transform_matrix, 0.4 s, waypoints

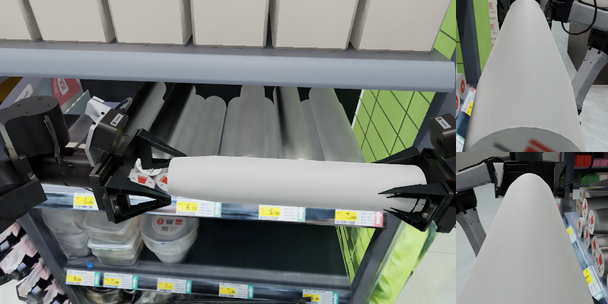R 147 -153 181, 0 100 3, 100 0 -1, 50. L 147 126 174, -3 -100 -2, -100 3 2, 87. Camera -175 17 469, 79 7 -61, 8 -100 0
right matrix: 0.013 1.000 -0.004 0.147 -0.035 0.004 0.999 -0.153 0.999 -0.013 0.035 0.181; gripper: 0.050
left matrix: 0.022 -0.999 -0.030 0.147 -0.022 0.029 -0.999 0.126 1.000 0.023 -0.021 0.174; gripper: 0.087

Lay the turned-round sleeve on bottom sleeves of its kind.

right matrix: 0.011 1.000 -0.003 0.147 -0.035 0.004 0.999 -0.153 0.999 -0.010 0.035 0.181; gripper: 0.030
left matrix: 0.022 -1.000 -0.014 0.150 -0.015 0.014 -1.000 0.072 1.000 0.023 -0.015 0.178; gripper: 0.079
